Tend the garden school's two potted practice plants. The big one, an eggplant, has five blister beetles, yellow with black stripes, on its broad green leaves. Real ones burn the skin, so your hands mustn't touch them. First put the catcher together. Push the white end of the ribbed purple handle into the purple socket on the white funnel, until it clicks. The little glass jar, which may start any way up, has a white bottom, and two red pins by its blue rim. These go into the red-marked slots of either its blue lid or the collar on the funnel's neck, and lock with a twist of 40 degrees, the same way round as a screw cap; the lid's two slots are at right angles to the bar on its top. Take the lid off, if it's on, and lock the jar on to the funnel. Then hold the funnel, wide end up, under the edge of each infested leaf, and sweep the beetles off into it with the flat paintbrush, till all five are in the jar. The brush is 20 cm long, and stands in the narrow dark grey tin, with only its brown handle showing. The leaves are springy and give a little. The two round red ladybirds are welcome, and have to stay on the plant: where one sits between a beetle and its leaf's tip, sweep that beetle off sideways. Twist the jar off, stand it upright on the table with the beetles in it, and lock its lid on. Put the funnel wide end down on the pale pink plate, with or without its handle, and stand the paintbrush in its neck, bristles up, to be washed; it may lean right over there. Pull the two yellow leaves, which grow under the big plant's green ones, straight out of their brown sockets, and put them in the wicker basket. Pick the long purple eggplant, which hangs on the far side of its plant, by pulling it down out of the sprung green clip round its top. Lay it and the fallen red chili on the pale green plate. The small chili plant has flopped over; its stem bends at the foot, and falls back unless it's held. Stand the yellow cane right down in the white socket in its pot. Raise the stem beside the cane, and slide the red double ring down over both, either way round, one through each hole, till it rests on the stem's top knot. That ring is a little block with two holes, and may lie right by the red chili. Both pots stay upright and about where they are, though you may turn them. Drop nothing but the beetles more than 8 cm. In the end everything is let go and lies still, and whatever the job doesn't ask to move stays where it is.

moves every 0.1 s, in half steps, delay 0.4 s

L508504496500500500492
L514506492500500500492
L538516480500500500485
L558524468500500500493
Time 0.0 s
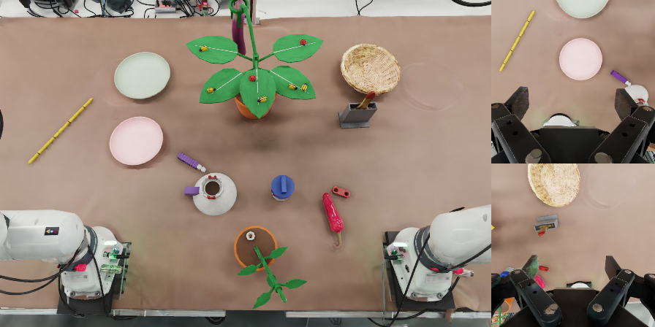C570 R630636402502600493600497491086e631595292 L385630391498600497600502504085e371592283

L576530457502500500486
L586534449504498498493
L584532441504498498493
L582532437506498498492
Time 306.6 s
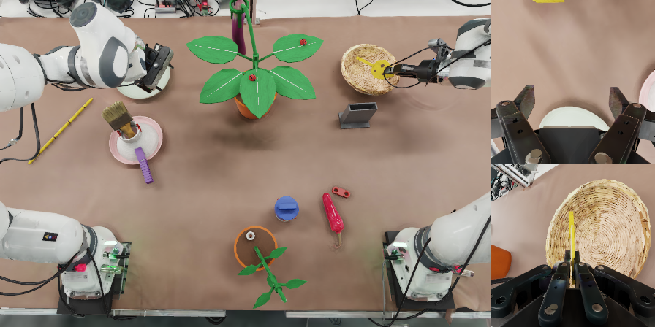C570 R624735427438562548577561521004e634609320 L429711404529594518453531417075e376595293

R502520520502508502497 L543536580466500450500
R502516520502506502497 L557526570466500448500
R502514520504506502497 L566518562466500448500
R500512518504506502497 L578506551466498448500
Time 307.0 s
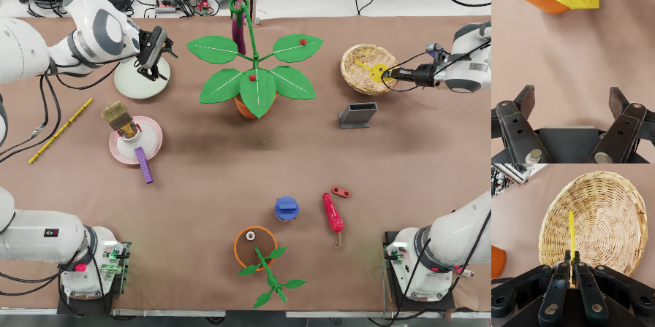C570 R625740426438562548577560521004e634611322 L432714416549587506459529414075e374601309

R500512518502506502497 L584498543466498448500
R500512516502508502497 L588494537466498448500
R500510516502508502497 L586490535464496448500
R500512516502508502497 L584488535462496448500
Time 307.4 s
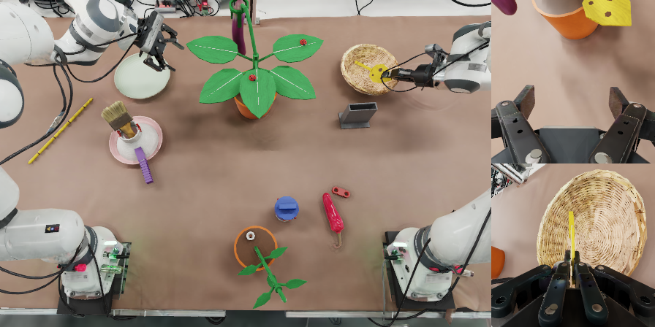C570 R625740427438562548577560521004e634612323 L439714425568573495466526410075e371610324

R500512516502506502497 L582486535460496448500
R500512516502506502497 L580486535460496446500
R502512516502506502497 L578486537460494448500e492614568
R502512516502506502497 L554492530468496460500e496594552
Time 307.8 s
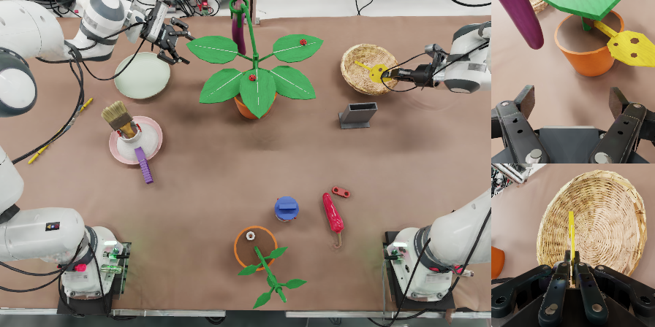C570 R625740427438562548577560521004e634612323 L452711430583555488472522407075e369620334

R502512516502506502497 L546496528470496466500
R502512516502506502497 L542494522472498470500
R502512516502506502497 L544492520472498470500
R500512514502506502497 L536496516474500476500
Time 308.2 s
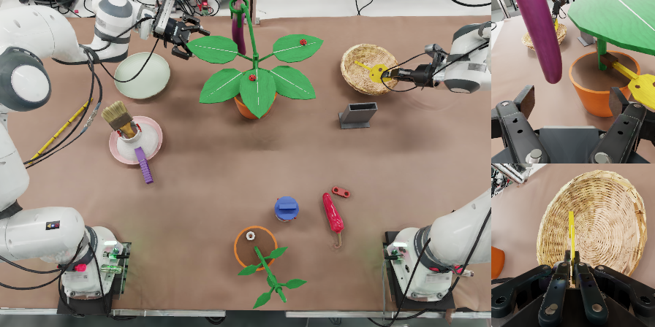C570 R625740427438562548577560521004e634612323 L463707433592535483477516404075e368631341

R500510510 L530502514476500478500
R500506506 L524504512478500480500
L520506512478500482500
R502496502 L518506510480500484500
